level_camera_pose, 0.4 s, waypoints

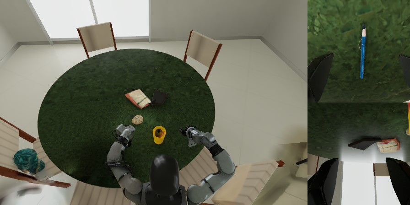R 214 817 458, -18 70 69, -97 0 -25, 56. L -175 957 419, 1 100 -1, 78 -1 -62, 82. Camera 1030, 2 78 63, 100 -2 0
R553704365482570569403500475056 L456739355501600499578499438082

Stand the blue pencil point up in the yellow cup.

R553704365482570569403500475055 L456754355501600500578499438082
